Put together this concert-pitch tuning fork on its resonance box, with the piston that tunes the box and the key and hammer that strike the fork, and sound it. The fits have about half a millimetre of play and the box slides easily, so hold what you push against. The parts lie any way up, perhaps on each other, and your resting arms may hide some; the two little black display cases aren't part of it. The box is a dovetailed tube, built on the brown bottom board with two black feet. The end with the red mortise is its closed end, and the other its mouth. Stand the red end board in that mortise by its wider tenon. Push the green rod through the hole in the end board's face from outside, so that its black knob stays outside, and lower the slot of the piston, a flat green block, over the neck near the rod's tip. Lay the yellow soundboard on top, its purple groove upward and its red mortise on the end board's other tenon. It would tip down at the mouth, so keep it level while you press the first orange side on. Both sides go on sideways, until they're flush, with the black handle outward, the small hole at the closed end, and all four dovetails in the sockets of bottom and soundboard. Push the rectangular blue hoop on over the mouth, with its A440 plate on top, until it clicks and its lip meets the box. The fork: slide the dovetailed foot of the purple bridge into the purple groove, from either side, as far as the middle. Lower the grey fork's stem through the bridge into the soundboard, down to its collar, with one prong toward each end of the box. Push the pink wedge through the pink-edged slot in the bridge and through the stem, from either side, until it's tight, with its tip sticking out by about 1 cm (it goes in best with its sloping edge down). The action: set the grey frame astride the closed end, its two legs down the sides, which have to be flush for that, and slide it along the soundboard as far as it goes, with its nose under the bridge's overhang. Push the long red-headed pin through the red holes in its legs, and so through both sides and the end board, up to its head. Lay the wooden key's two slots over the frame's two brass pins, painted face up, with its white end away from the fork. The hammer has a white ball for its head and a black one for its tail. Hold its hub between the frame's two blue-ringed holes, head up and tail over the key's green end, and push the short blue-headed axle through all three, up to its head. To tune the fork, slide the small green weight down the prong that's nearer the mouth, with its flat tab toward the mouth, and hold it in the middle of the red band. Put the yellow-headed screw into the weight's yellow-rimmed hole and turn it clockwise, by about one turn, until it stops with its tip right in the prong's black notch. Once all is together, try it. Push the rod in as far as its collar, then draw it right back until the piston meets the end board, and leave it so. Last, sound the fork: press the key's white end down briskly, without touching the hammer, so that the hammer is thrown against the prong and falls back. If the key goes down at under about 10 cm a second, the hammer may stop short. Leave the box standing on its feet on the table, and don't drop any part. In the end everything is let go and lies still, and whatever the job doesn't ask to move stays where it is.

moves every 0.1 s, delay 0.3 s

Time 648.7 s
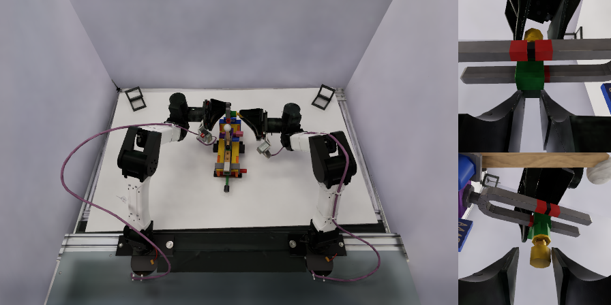C559 R509692405400501504498406465040 L501690414600498495502600500019

R502500502 L500503500
R501500502 L500503499
L500503499
L500503499
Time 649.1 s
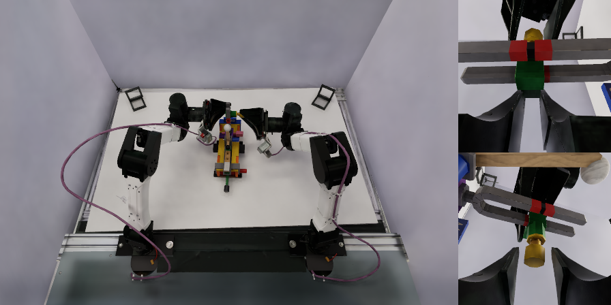C559 R510691405400501504498407464040 L501690414600498495502600500019

L500502500
L501503498
L503502497
L503502497
L502502498
L502502498
L503503497
L502502498
L502502498
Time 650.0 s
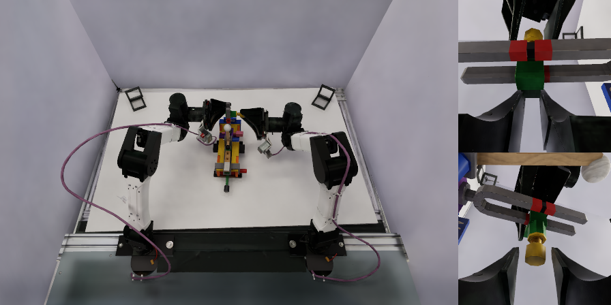C559 R510691405400501504498407464040 L501690414600498495502600500019

L501501498
L501501498
L501500498
L501500498
L501499498
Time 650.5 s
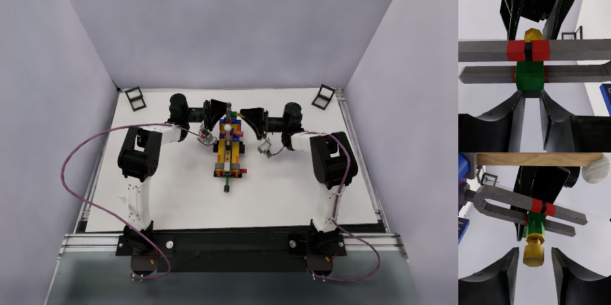C559 R510691405400501504498407464040 L502691414600498495502600500019

L501499498
L501499498
L500499498
L500499498
L500498499
L501498499
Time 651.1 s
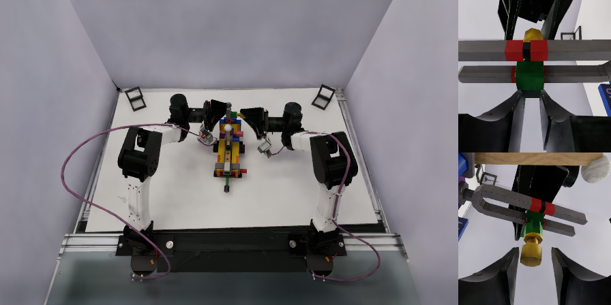C559 R510691405400501504498407464040 L502691414600498495502600499019

L500497499
R500501500500499499495 L500497499
R500501500500499499495 L500497499
R500501500500500499494 L500497499
R501501499500500500494 L500498499
R501501498500500500495 L500498499
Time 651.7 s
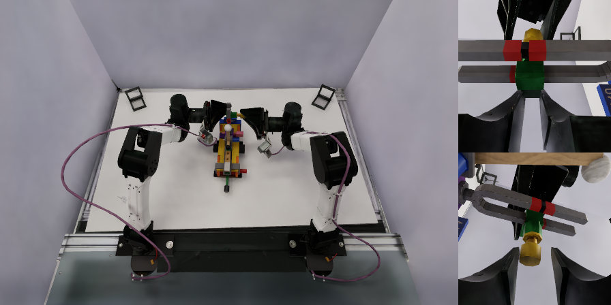C559 R510691405400501504497407464038 L502692414600498495502600499019

R501500498500500500494 L500498499
R500500498500500500494 L500498499
R500500498500500500494 L500498500
R500500498500500500494 L500498500
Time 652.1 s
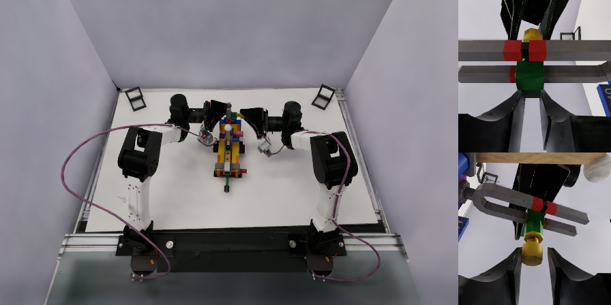C559 R510691406400502504497407464031 L502692414600498495502600499019

R500500498500500500494 L500498500
R501500499500500500494 L500498500
R500500499500500500494 L500498501
R500500499500500500495 L500498501
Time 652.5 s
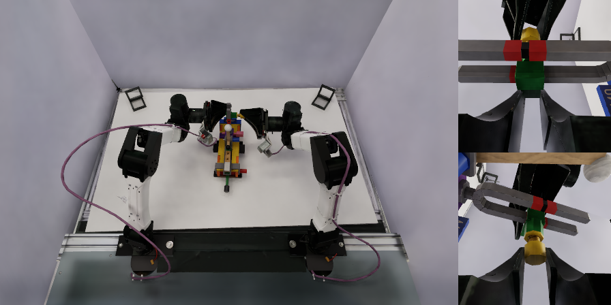C559 R510691406400502504497407464023 L502692414600498495502600499020

R500500499500500500495 L500498501
R500500499500500500507 L500498501
R500501500 L500498501
L500498501
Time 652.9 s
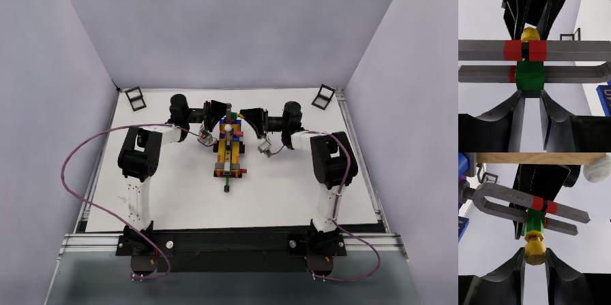C559 R510691406400502504497407464023 L502692413600498494502600499020

L500498501
L500498501
L500498501
L500498501
L500498501
L500498501
L500498501
L500498501
L500498501
L500498501
hold
L500498501
R500501501492500501500 L500497501501500500507
R500501501484500501500 L500496501
R499501501477500501500 L500496501
R499501500473500501500 L500497501
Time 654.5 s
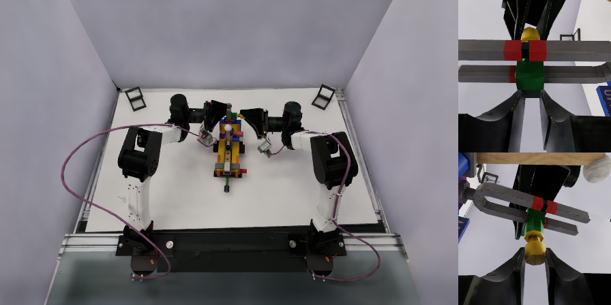C559 R510691405400502504497407464023 L502692413600498494502600499019

R499501500470500501500 L500497500
R499500499469500501500 L500496500
R498499499468500501500 L500496500
R498499499467500501500 L500496500
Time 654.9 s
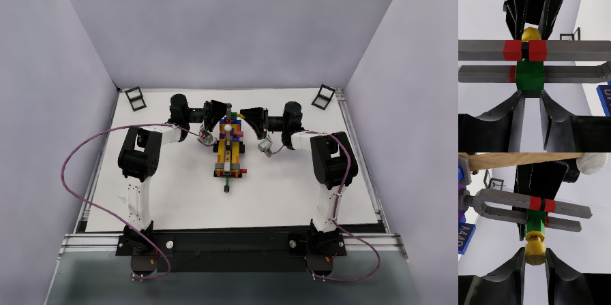C559 R510692406400501504498402480023 L502692414600498495502600498020

R498499499466500501500 L500496500
R498499500466500501500 L499496500
R498499500466500501500 L499496500
R498498500466500501500 L499496500
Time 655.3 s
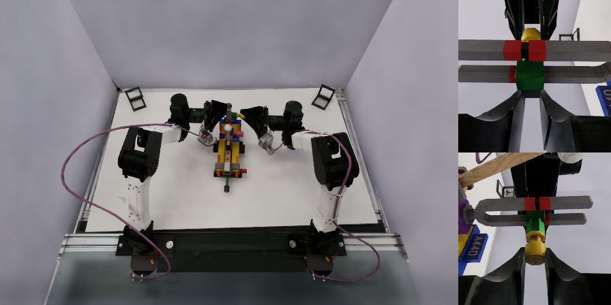C559 R510692406400501504500400505022 L502692414600499494501600498020

R498498500466500501500 L499496500
R497499500466500501500 L499496500
R497499500465500501500 L499497500
R497499500465500500500 L499497500
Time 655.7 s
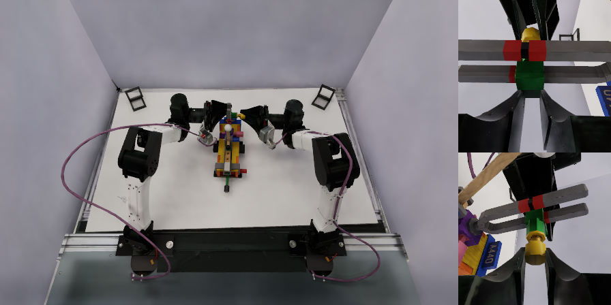C559 R510692406400500505501405531022 L502692414600499494501600498020

R498499500464500500500 L499497500
R498500500464500500500
R498501499463501500500
R498502499463501500500
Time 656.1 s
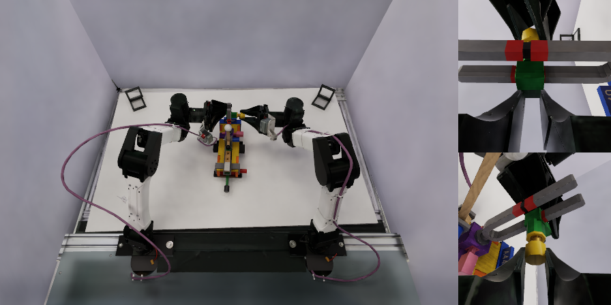C559 R510691406400500505503416554022 L502691414600499494501600499020

R499503499463501500500
R499503500463501500500
R499503499462501500500
R499504499462501500500 L500502500
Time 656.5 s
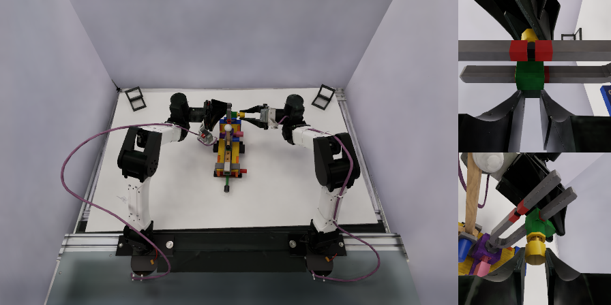C559 R509691406400499505504433574022 L502690414600498494502600500020

R499505500462500500500 L500503500
R499505500462500500500 L500504501
R498505500462500501500 L500504501
R498507501463500501500 L500505501
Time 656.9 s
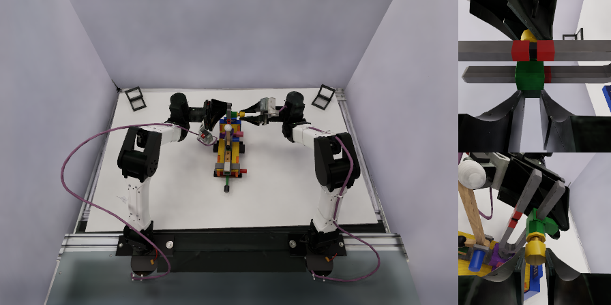C559 R509690406400500506506455589022 L502690413600498494502600501020

R498507501463500501500 L500506501497499501500
R498507501464500500500 L500506501497499501500
R499507501464500500500 L500506501497499501500
R499507500464500500500 L500505501
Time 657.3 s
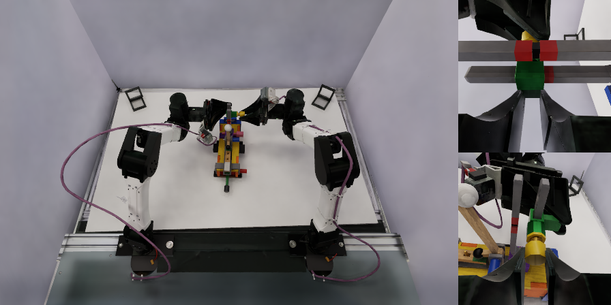C559 R509689406400500507507482598022 L502689413600498494502600502020

R499506501472500500500 L500504501
R498506501479499500500 L500504501
R498505501486499500500 L500503501
R499504501490499500500 L500502501
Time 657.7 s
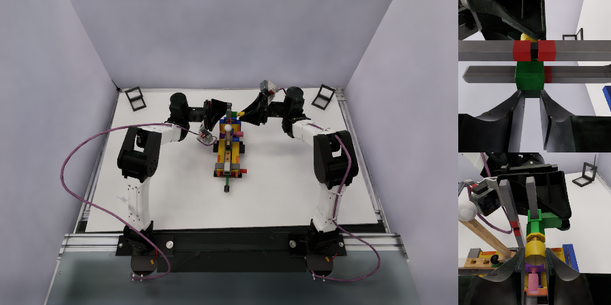C559 R509690406400500508508512599022 L502690413600498494502600500020

R499504501493499500500
R499503501494499500500
R499503501495499499500
R499503500497499499500
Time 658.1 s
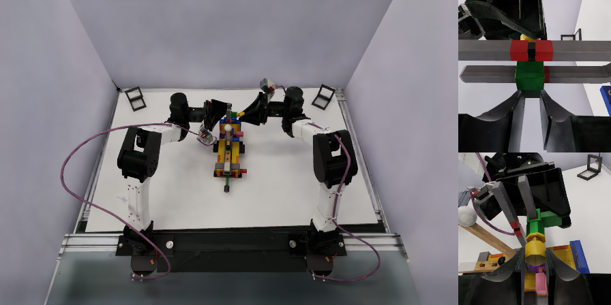C559 R509690406400500508508519598022 L502690413600499494501600499020

R499503499
R499503499
R499503498
R500503499
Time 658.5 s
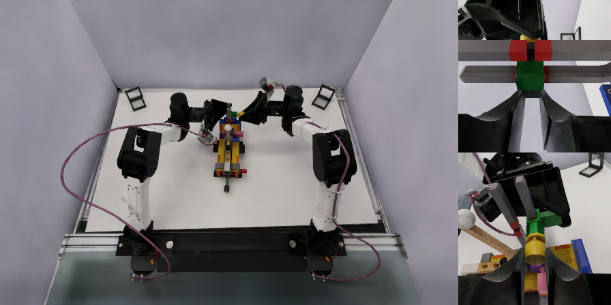C559 R509691406400501508508524597022 L502691414600499495501600499020

R500503499
R500502499
R500502499
R500502499
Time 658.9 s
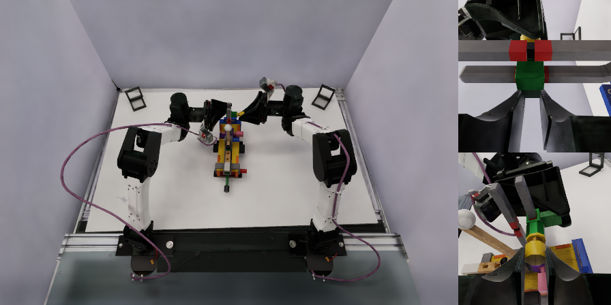C559 R509691406400501508508524597022 L502691414600499495501600499020

R500502499
hold
R500501499491500501500
R500501499483500501500
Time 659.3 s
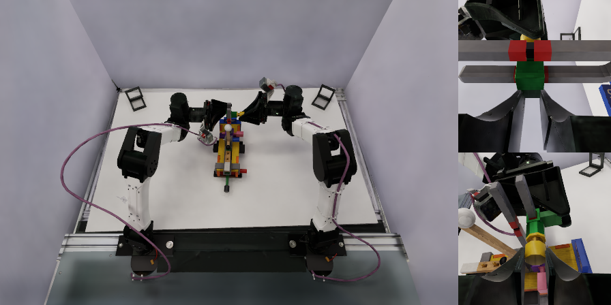C559 R509691406400501507508523597022 L502691414600499495501600499020

R500501499476500501500
R499500499472500501500
R499500499470500501500
R499500499468501501500
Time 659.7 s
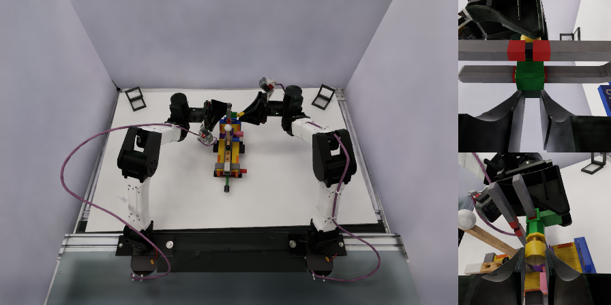C559 R509691406400501507507531595022 L502691414600499495501600498020

R499500499468501501500
R500499499467501501500
R500499499467501501500
R500499499467501501500
